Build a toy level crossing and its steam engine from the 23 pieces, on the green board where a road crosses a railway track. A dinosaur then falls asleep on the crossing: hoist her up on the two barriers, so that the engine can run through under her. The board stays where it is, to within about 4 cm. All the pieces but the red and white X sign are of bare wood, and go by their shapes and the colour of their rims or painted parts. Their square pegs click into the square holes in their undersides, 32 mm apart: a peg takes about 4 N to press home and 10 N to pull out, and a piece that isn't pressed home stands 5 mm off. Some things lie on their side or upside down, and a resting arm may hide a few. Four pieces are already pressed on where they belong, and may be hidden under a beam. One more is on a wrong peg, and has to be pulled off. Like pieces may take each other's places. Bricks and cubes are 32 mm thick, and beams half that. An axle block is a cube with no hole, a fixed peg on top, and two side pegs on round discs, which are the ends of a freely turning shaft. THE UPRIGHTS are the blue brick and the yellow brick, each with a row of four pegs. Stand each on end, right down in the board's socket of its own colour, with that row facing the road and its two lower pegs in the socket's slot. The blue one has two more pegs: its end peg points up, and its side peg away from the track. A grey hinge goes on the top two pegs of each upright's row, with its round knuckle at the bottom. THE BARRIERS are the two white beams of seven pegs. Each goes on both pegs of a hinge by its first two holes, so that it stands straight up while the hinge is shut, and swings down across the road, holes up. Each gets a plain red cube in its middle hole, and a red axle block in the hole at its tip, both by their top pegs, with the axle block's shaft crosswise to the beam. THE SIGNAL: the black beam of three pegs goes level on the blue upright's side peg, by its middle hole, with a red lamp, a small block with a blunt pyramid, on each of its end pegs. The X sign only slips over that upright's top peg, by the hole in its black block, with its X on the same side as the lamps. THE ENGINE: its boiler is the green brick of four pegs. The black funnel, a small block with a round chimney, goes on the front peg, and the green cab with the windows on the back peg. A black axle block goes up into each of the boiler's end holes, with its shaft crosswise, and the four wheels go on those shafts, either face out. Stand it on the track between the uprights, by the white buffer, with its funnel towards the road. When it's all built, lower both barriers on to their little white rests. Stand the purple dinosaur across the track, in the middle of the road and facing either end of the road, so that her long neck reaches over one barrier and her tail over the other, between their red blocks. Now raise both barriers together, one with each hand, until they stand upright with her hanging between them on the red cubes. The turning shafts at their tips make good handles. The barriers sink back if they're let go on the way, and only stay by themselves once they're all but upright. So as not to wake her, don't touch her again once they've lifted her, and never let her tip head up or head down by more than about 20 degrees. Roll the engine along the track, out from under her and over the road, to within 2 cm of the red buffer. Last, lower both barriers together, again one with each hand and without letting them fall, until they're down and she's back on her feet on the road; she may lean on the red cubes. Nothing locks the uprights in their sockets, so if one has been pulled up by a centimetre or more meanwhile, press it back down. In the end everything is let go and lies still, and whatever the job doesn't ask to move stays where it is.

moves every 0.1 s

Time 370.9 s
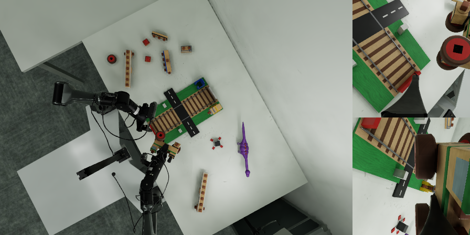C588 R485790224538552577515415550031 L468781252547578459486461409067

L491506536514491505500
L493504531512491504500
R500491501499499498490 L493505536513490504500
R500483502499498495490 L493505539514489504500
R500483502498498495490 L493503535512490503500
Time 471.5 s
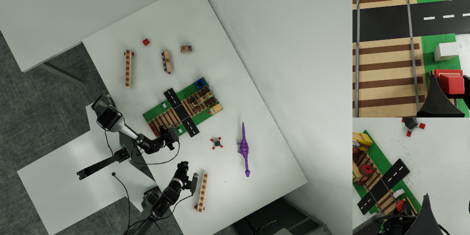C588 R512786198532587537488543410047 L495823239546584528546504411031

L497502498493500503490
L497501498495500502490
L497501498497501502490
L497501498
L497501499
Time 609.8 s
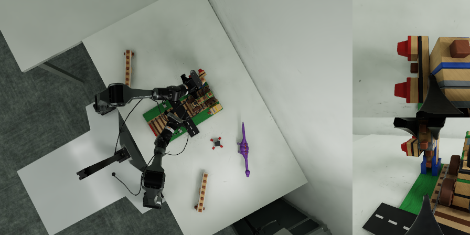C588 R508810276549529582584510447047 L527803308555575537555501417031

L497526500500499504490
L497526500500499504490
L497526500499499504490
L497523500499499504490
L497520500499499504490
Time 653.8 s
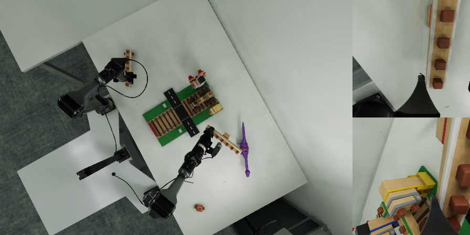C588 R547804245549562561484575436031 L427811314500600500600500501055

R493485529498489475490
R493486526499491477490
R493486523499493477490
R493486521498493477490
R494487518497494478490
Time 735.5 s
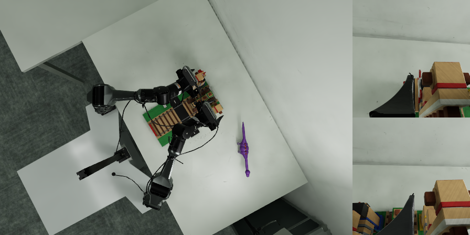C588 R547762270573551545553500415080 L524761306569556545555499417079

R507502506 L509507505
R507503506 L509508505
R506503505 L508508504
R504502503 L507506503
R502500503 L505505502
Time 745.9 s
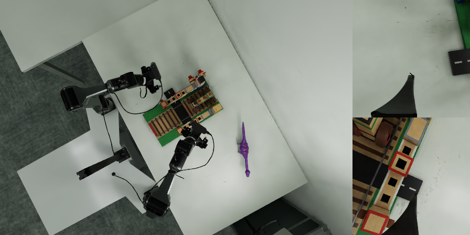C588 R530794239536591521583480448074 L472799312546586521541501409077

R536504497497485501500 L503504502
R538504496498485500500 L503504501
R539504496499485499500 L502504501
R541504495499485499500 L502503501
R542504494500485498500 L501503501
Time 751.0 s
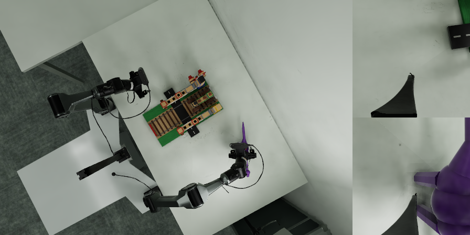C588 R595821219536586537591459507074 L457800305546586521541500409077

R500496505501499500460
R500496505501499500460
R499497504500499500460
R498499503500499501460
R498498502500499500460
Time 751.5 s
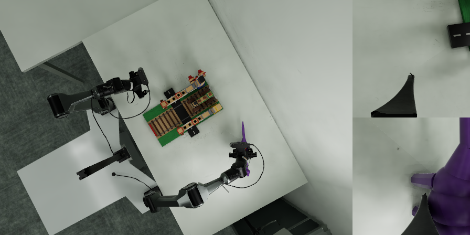C588 R595820220536585538591459508052 L457800305546587521541500409077

R499499500499500500460
R499488499
R498477498499500501490
R501463500500500499490
R504452503501500497490
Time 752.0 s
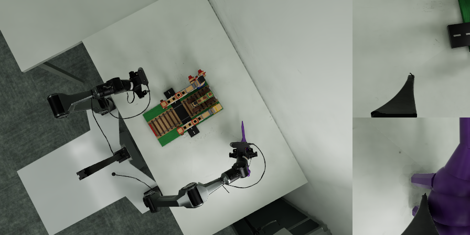C588 R595816221534586537591461509052 L457800305546587521541500409077

R505455503501500496490
R502455507502500495490
R498455510502500495490
R496453513502500495490
R497463509502500496490
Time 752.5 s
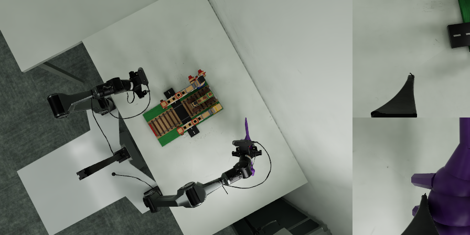C588 R595800226537584540589456509052 L457800305546587521541500409077

R494464510502500495490
R490464512502500495490
R486459516502499495490
R490467512502499495490
R487467512503499495490
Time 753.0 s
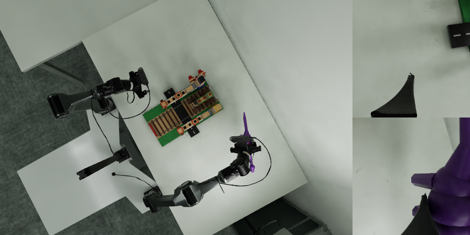C588 R590788232539581543587452511052 L457800305546587521541500409077

R483468514503499496490
R479466517503499496490
R474467521502498496490
R472469522502497496490
R471470521502497497490
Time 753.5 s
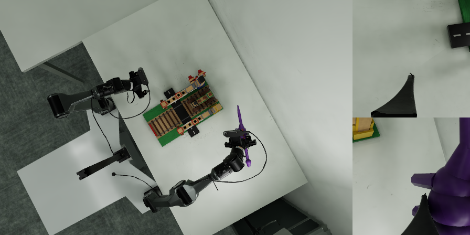C588 R580778241540579548585449514052 L457800305546587521541500409077

R481478512502499498490
R480481512502499498490
R477480515502499497490
R472479518503498497490
R479482514503498497490
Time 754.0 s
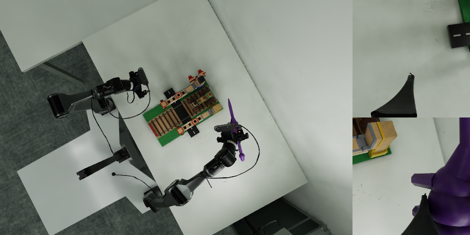C588 R569772248537578550584448517052 L457800305546587521541500409077

R478485514503498498490
R475487516502498498490
R470487518502497498490
R478488514503498497490
R477490514503498498490
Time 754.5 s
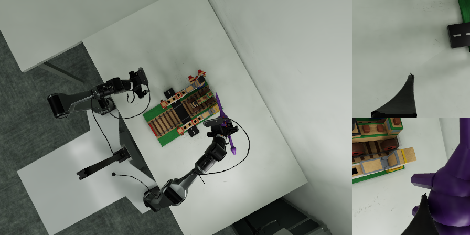C588 R556770255533578553583449522052 L457800305546587521541500409077

R474493515502498498490
R469494517502497498490
R478494513502498498490
R478496513502498498490
R475500513502497499490
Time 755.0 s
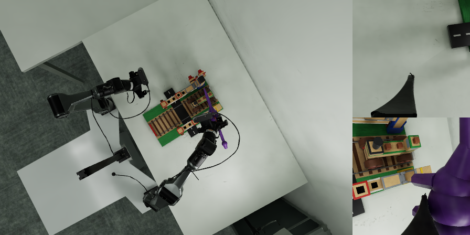C588 R544771261529579554583451527052 L457800305546587521541500409077

R470503515501496499490
R478500512502497498490
R478502511502498498490
R476505511501497499490
R472509512501497499490
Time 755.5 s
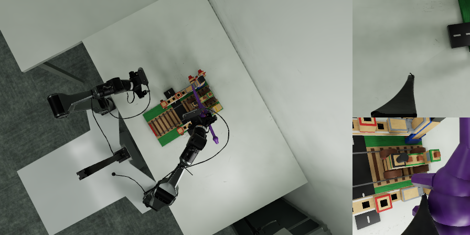C588 R531776266524581554582453534052 L457800305546587521541500409077

R480505510
R480508509501498499490
R479511509500497499490
R476516510500497499490
R474521510500496499490
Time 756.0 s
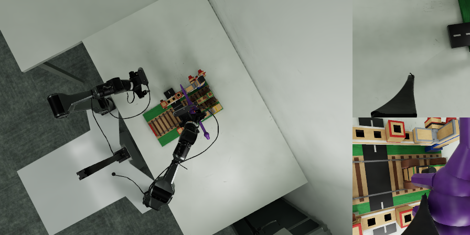C588 R519784269519583552580456540052 L457800305546587521541500409077

R474524509499496499490
R479520508500497499490
R482523506500497499490
R483528506500497499490
R485529505499498499490
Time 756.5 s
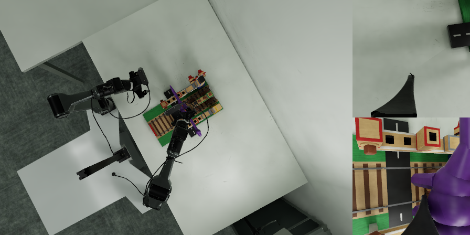C588 R509796271514585550578459547052 L457800305546587521541500409077

R488530504
R493528503500499499490
R496524502
R498520502
R500511503
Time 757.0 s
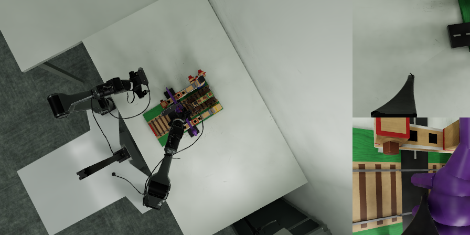C588 R504806270513587548578461549052 L457800305546587521541500409078

R501509503
R502508502
R502509502
R503510502501500499490
R503509502
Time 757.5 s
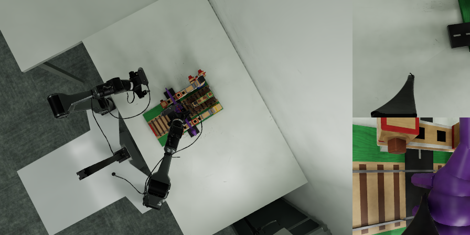C588 R504810271513587548578461549052 L457800305546587521541500409078

R503509501
R503508501
R503505501
R503502502
R503500502
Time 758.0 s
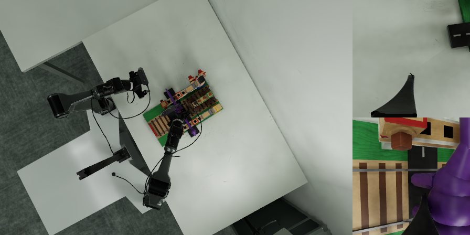C588 R504813270513587548578461550052 L457800305546587521541500409078

R503500502
R503500502
R503500502
R502500502
R502500501
hold
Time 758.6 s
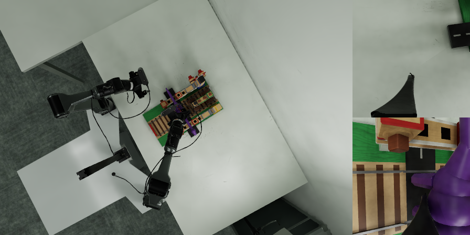C588 R504813271514586549577460549052 L457800305546587521541500409078

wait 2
R503503499
R505506499
R504511499
R505513499
R504512499
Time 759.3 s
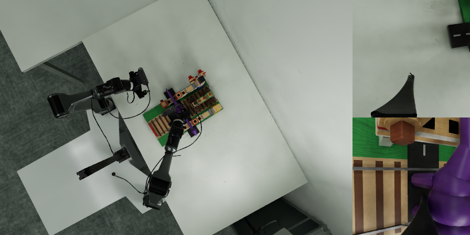C588 R505816271514586549576459550052 L457800305546587521541500409078

R502510500
R501506500
R501502501
R501500500501501501514
R501499500501501501514
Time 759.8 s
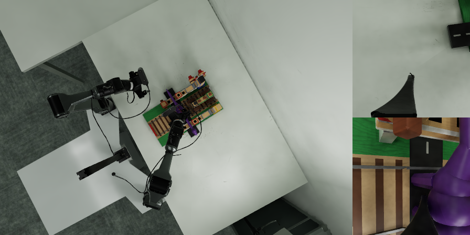C588 R505818271514586549576458550058 L457800305546587521541500409078

R501499500501501501512
hold
hold
hold
R498490491
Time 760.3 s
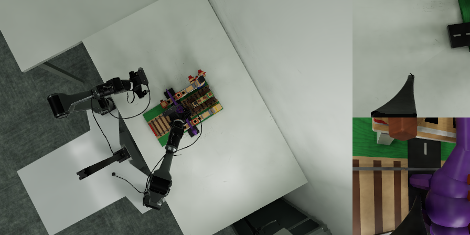C588 R505818271514585550577459549064 L457800305546587521541500409078

R496479485499501500500
R494468480
R493464478
R495474482
R491481482497506503500
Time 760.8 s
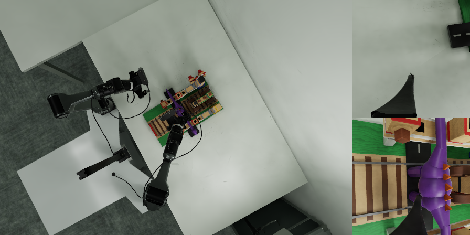C588 R504805265514585551578458547064 L457800305546587521541500409078

R487485481496513506500
R486489479496519509516
R485492479496521509516
R488496479497523508507
R489497480497524507500
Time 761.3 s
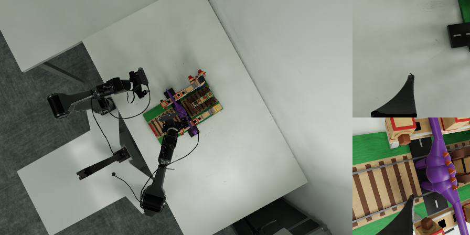C588 R499800258518588545592469525080 L457800305546587521541500409078

R491498481498524507500
R493498481499524506500
R494499481500524505500
R495499482500525504500
R497499482501525504500
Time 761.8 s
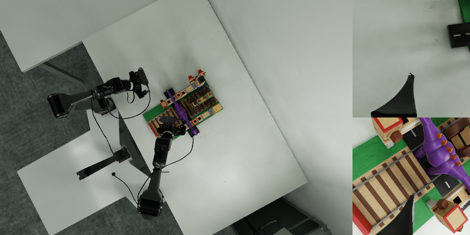C588 R497799252524589538597477493080 L457800305546587521541500409078

R498499483502525504500
R499499483503525503500
R499499484503525502500
R500499485504524501500
R501499485504524501500
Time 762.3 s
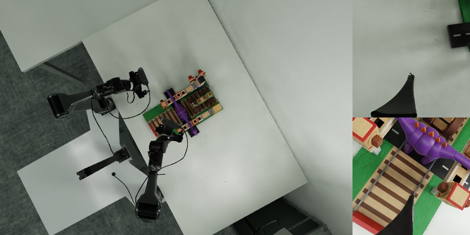C588 R496799246532588534590483459080 L457800305546587521541500409078

R503499486506524501500 L504492494499500501500
R503499486506524501500 L508484488498499502500
R504499488507523500500 L515483478498497504500
R504500489507521500500 L519487472498494505500
R504500491505517499500 L517494475498494505500
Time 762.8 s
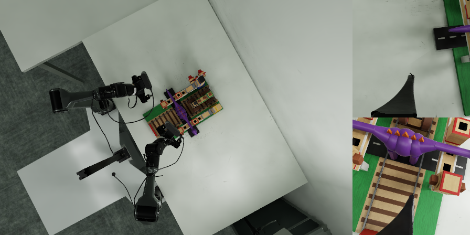C588 R497799242540586532572492432080 L462795297543588519543498410078

R504501493505515499500 L518500474500492504500
R505501494506514499500 L520503471501492503500
R505502495506514499500 L521504470502492502500
R507504496505512499500 L521505472503493499500
R507505499504508498500 L520507475503494498500
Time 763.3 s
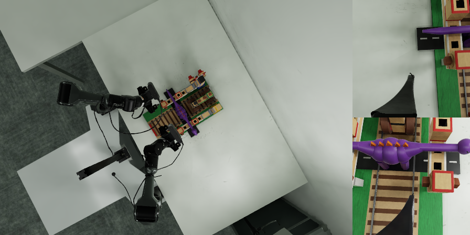C588 R499800240545584530558498419080 L469795285539589523550500413078

R507507500503506498500 L518507478503495497500
R506507501502504498500 L516506482502496497500
R505507501501503498500 L513504486502497497500
R504505501 L511506490502498498500
R503504500 L510508493
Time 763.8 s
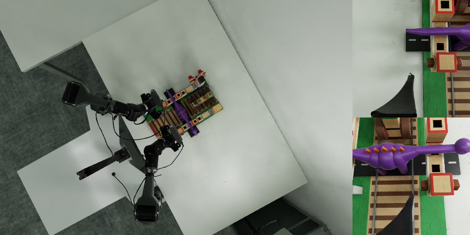C588 R500801240547583531554501416080 L473798279541587527554501416078

R502503500 L510508495
R502503500 L510508496501500498500
R502503500 L510508495
R502502500 L509508495
L507509496501500499500
